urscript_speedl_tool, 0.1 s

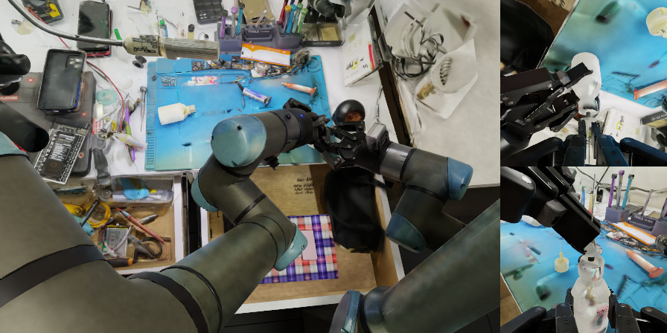R 212 737 336, -72 47 52, 58 0 81, 36. L 197 655 333, 63 63 46, -59 1 81, 9. Camera 776, 6 94 32, 100 -6 0

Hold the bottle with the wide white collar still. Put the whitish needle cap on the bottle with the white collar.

speedl(in_tool([0.000, 0.000, 0.000, 0.00, 0.00, 0.00]), a=5) # right
rq_move(255) # right
speedl(in_tool([0.014, 0.000, 0.014, 0.00, 0.00, 0.00]), a=5) # left
rq_move(255) # left
